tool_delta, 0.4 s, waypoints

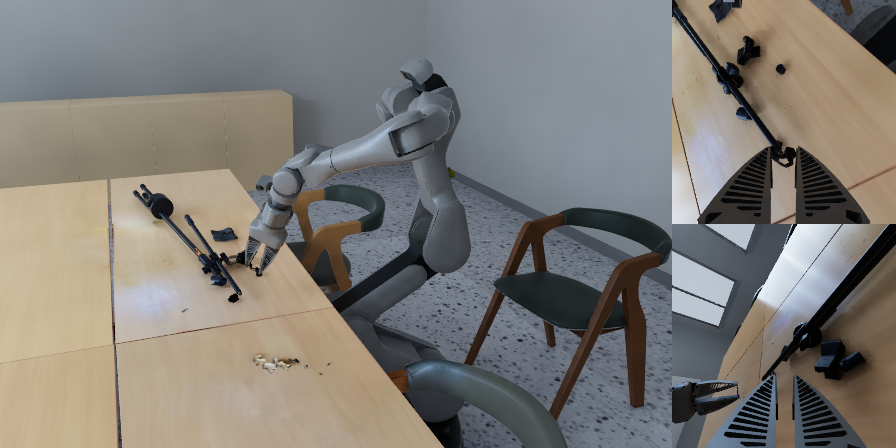R -265 702 1900, -44 42 -79, -16 83 53, 21. L -230 710 1601, -35 88 32, 88 43 -21, 32. Base. Camera 831, 0 34 94, 100 0 0

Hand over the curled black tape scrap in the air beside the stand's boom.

R421421567519497477501 L563475509515507502497 B500500500
